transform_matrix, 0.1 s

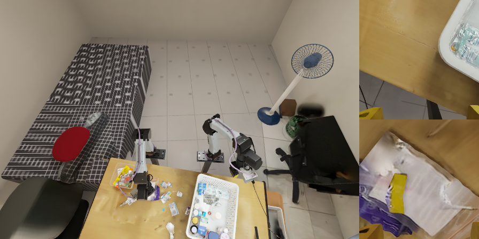R 273 -211 77, 2 -4 -100, -69 -72 2, 59. L 198 354 265, 40 14 -91, 33 -94 0, 55. Camera 482 18 1269, -54 -3 -84, -6 100 0
right matrix: 0.720 -0.693 0.021 0.273 -0.692 -0.720 -0.042 -0.211 0.044 0.016 -0.999 0.077; gripper: 0.059
left matrix: 0.855 0.334 0.397 0.198 0.305 -0.942 0.138 0.354 0.420 0.003 -0.908 0.265; gripper: 0.055

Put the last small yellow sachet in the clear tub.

right matrix: 0.663 -0.747 0.043 0.282 -0.745 -0.665 -0.062 -0.203 0.074 0.009 -0.997 0.081; gripper: 0.060
left matrix: 0.854 0.334 0.398 0.198 0.305 -0.943 0.136 0.354 0.421 0.005 -0.907 0.265
